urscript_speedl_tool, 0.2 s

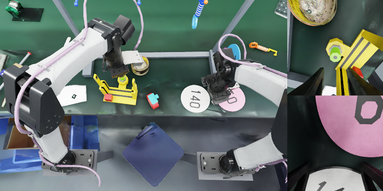R 287 701 232, 1 100 1, 34 1 -94, 75. L -106 607 295, 1 100 2, 35 1 -93, 34. Camera 715, -1 95 30, 100 2 0

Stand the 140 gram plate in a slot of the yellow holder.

speedl(in_tool([-0.032, 0.007, -0.005, 0.00, 0.00, 0.00]), a=5) # right
rq_move(40) # right
speedl(in_tool([0.000, 0.000, 0.000, 0.00, 0.00, 0.00]), a=5) # left
rq_move(155) # left
